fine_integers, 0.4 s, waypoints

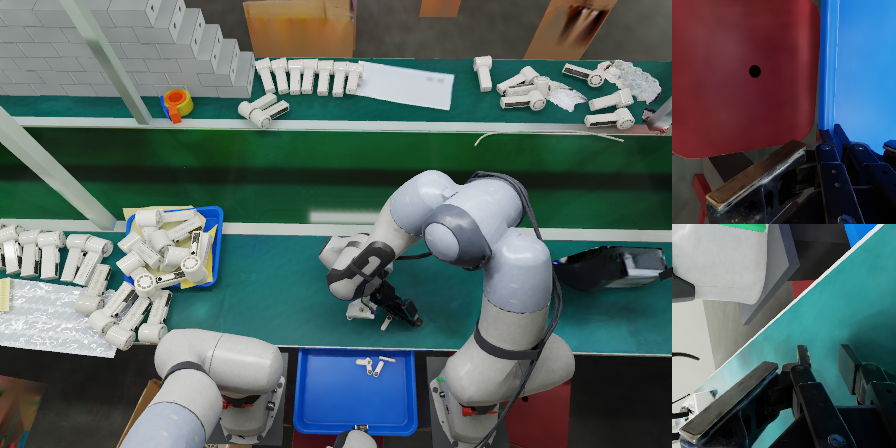R 170 -166 26, -47 -75 -46, 22 40 -89, 28. L -115 -1 -41, 53 12 -84, 85 0 53, 7. Camera -134 43 1208, 46 2 -89, 3 -100 -1
17023,-16571,2558,-6479,-23692,14279,2847,-11520,-79,-4096,19098,19777,6832,691

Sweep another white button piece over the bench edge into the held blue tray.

13302,-14319,2165,-6836,-23746,14297,2909,-11522,-80,-4096,19092,19763,6828,0
